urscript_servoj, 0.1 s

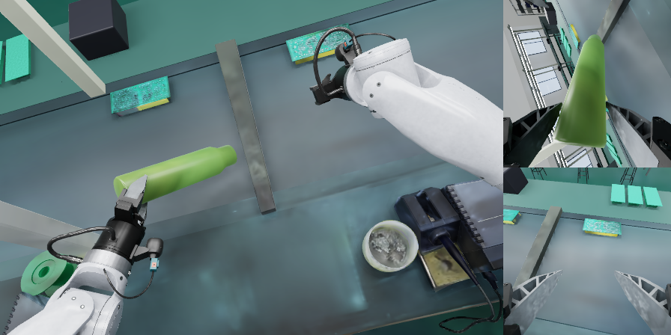R joints -38 -41 35 -94 105 51 -49, 564 -208 182, 58 7 -81, 14 -99 1, 82. L joints 102 5 -65 -131 27 27 4, 430 224 222, 88 -30 -37, -23 40 -89, 68. Camera 141 -47 857, 39 8 -92, -21 -96 -17
servoj([-0.6583, -0.7142, 0.6175, -1.6480, 1.8250, 0.8867, -0.8502]) # right
rq_move(2) # right
servoj([1.7882, 0.0844, -1.1373, -2.2930, 0.4725, 0.4658, 0.0693]) # left
rq_move(45) # left

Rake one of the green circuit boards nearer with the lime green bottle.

servoj([1.7302, -0.1407, -1.2126, -2.2612, 0.6360, 0.4916, -0.1804]) # left
rq_move(169) # left
